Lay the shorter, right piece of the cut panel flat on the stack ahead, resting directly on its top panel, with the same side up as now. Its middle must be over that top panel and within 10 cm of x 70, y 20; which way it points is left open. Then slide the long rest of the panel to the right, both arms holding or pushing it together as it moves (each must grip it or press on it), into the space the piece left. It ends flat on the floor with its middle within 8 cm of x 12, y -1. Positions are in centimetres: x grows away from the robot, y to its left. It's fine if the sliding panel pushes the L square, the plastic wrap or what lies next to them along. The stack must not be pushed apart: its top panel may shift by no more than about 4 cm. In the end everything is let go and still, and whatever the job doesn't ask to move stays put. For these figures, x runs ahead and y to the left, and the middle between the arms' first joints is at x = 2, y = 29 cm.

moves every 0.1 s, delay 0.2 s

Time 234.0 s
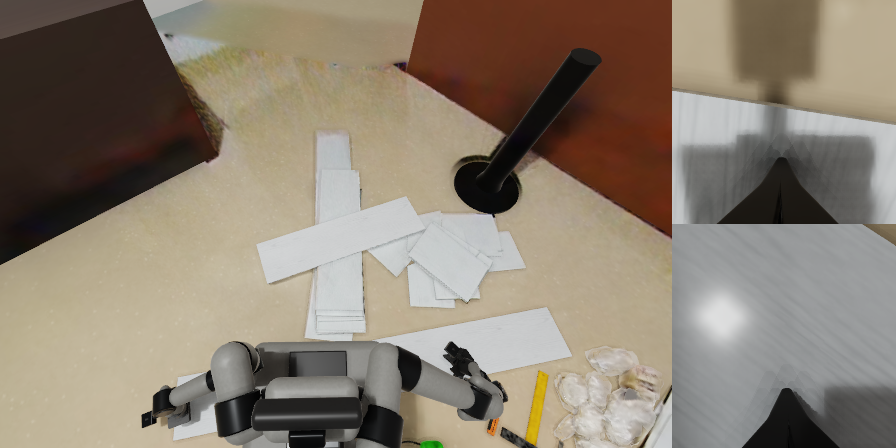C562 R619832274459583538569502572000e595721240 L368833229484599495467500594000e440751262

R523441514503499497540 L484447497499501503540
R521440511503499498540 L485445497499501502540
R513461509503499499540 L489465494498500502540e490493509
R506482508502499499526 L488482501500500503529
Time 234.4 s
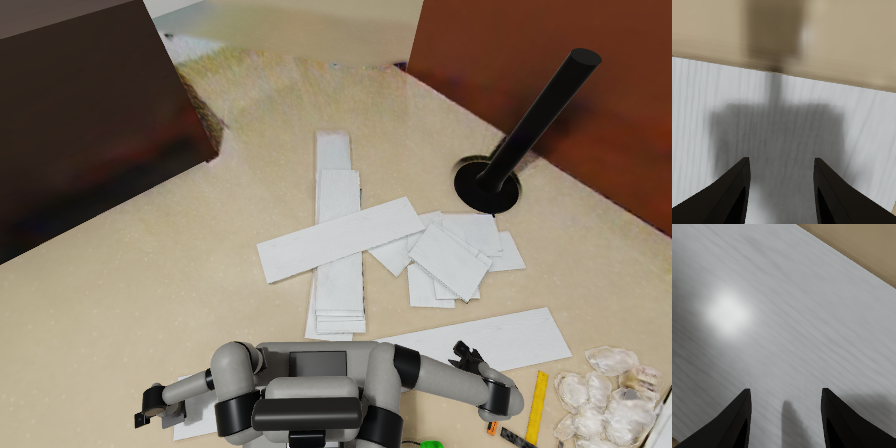C562 R624815273460583538570502571045e599706242 L368818229486599495467500594043e442751263

R498496507502500501511 L491492504501501503515
R497497506 L492495500500501502505
R499497505 L493495499
R499497505 L493495499
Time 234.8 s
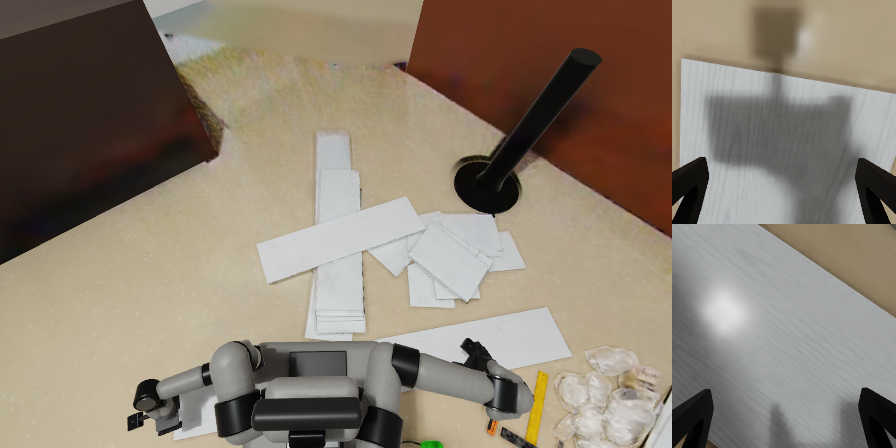C562 R627808274461584538570500572078e600699243 L367812229485599495467500594079e440750264

R499498504 L493495499
R499498504 L494496499
R500499503 L497498499
L498499500
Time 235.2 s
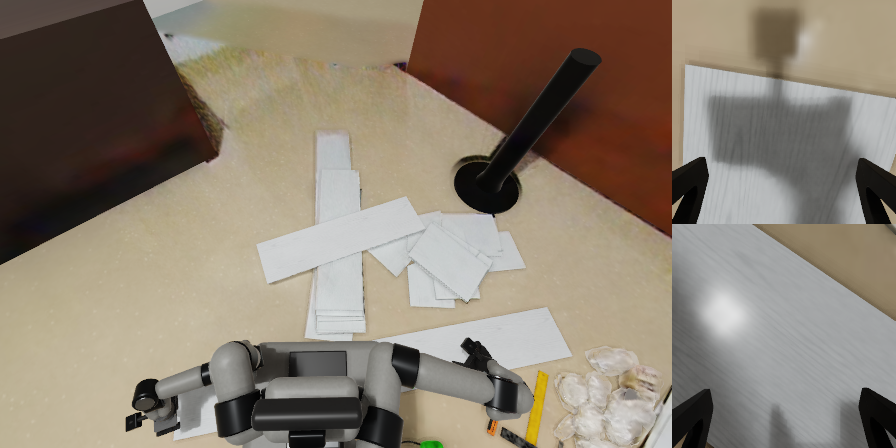C562 R627808275460583539570500572079e600699243 L366811229485599495467500594080e440750264

hold
hold
hold
hold
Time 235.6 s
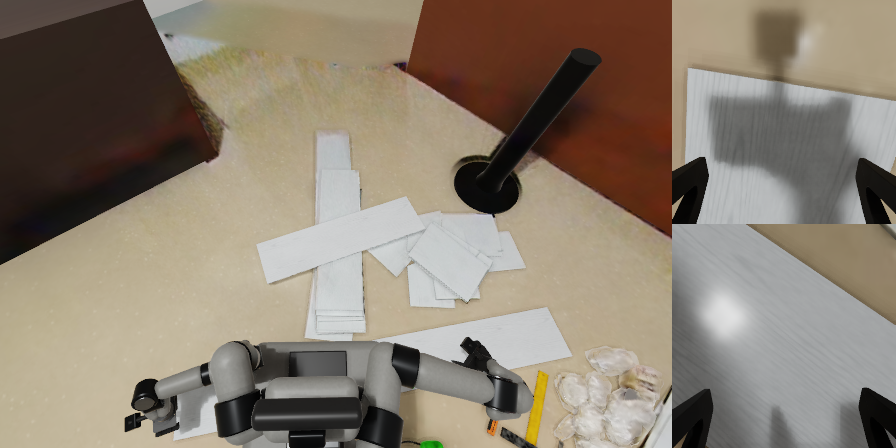C562 R626808275460583539570500572079e600699243 L366811228484599494467500594080e440750264

hold
hold
hold
hold
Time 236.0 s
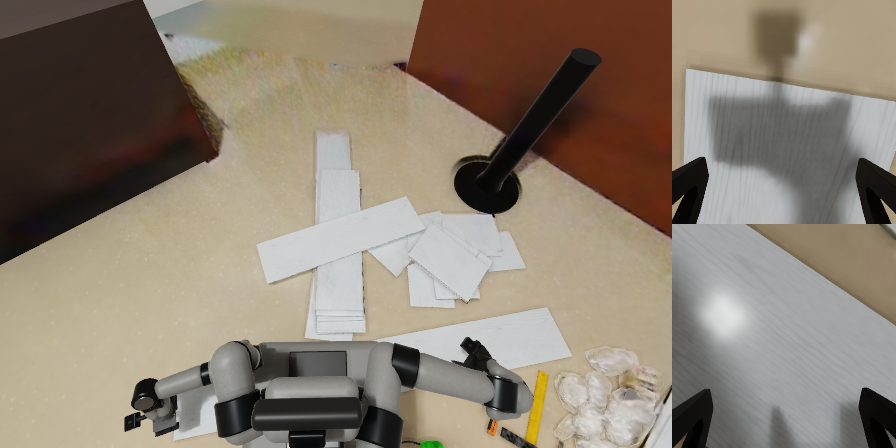C562 R626808275460583539570500572079e600699243 L365811229484599495467500595080e440750265

hold
hold
hold
hold
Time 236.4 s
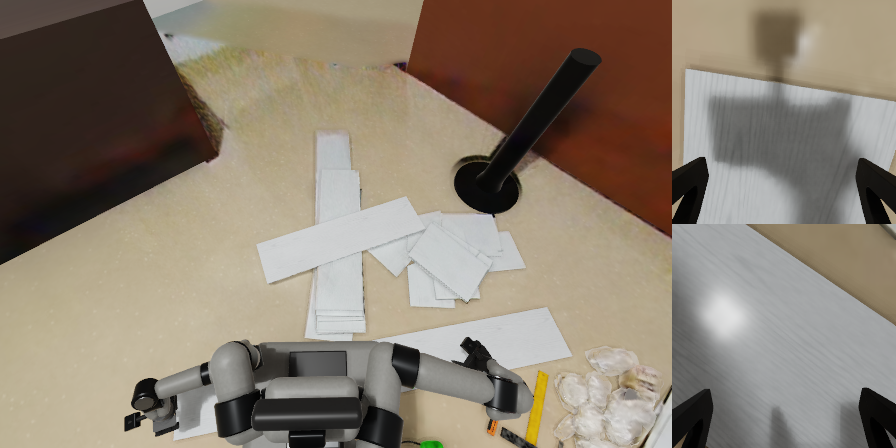C562 R626808275460583539570500572079e600699243 L365811229484599495468500595080e440750265

hold
hold
hold
hold
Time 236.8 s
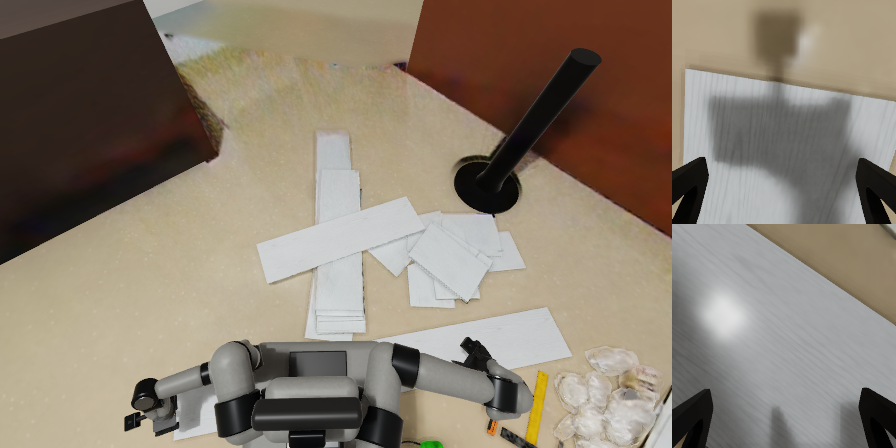C562 R626808275460583539570500572079e600699243 L365811229484599495468500595080e440750265

done
